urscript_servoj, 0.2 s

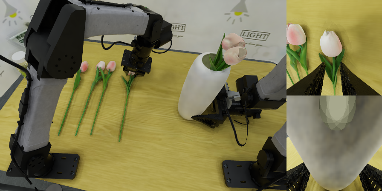R joints -2 113 23 11 -88 -79, 204 -147 40, 4 100 -6, 100 -4 -1, 87. L joints -42 130 104 -71 -19 -39, 338 78 37, 12 32 -94, -6 -94 -33, 31. Camera -90 -1 544, 55 5 -84, 5 -100 -3
servoj([-0.0339, 1.9792, 0.4027, 0.1932, -1.5286, -1.3741]) # right
rq_move(19) # right
servoj([-0.7358, 2.2774, 1.8128, -1.2383, -0.3300, -0.6876]) # left
rq_move(171) # left

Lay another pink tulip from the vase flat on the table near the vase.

servoj([-0.0345, 1.9821, 0.4051, 0.1931, -1.5475, -1.3787]) # right
rq_move(36) # right
servoj([-0.7594, 2.3107, 1.9256, -1.4214, -0.3639, -0.7165]) # left
rq_move(170) # left
